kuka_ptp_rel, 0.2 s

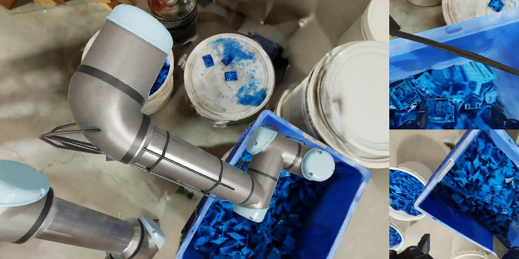R joints 46 -127 111 -95 -70 -42, 374 -277 930, 49 1 -87, -3 100 0, 87. L joints 62 -71 101 -114 -82 27, 564 116 612, -2 16 -99, 83 56 8, 88. Camera 283 71 1434, 2 19 -98, 100 -8 0

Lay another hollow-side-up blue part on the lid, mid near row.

R: GRIP(87.3)
L: PTP_REL {A1 -1.75, A2 1.68, A3 0.62, A4 -2.07, A5 -0.19, A6 -1.76}
